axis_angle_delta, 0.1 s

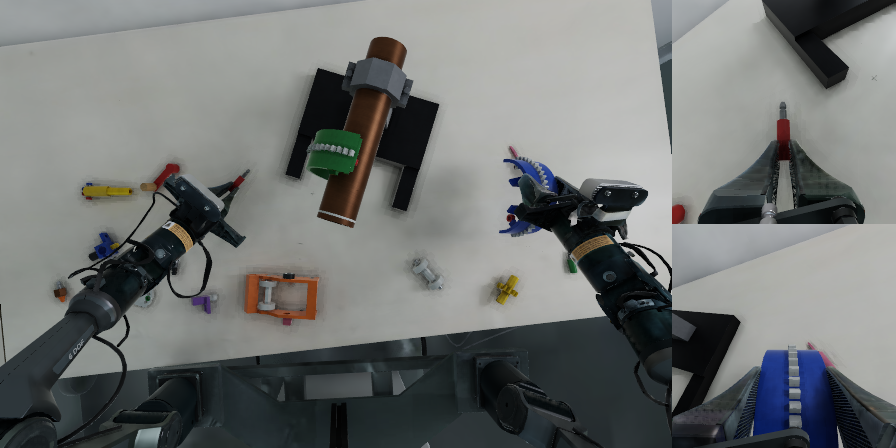R 358 -360 122, 77 10 -64, -8 -97 -24, 56. L 385 186 52, 59 -43 -68, -70 -70 -17, 11. Camera 296 -17 696, 2 1 -100, -5 -100 -1

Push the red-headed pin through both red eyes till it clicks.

right position: 1.8 -2.6 3.5; rotation: 0.17 -0.36 -0.92 12.2; gripper: 1.4
left position: -0.1 -2.2 1.5; rotation: 0.35 -0.54 -0.76 12.5; gripper: 0.0
